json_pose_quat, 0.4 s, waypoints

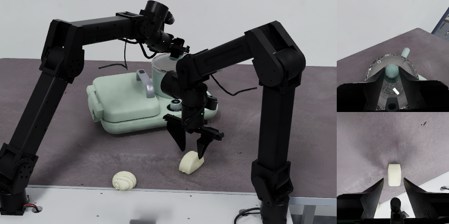R 184 -111 47, -1 0 -100, -56 -83 1, 52. L 528 -56 185, 67 -45 -59, -56 -83 0, 36. Camera -835 -107 752, 87 5 -50, 5 -100 0
{"right": {"position": [0.184, -0.111, 0.047], "rotation": [0.003, 0.955, -0.295, -0.002], "gripper": 0.052}, "left": {"position": [0.528, -0.056, 0.185], "rotation": [0.132, 0.852, -0.259, 0.435], "gripper": 0.036}}

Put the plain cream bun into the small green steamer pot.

{"right": {"position": [0.184, -0.113, 0.028], "rotation": [0.003, 0.957, -0.291, 0.003]}, "left": {"position": [0.528, -0.056, 0.207], "rotation": [0.133, 0.853, -0.257, 0.434], "gripper": 0.000}}
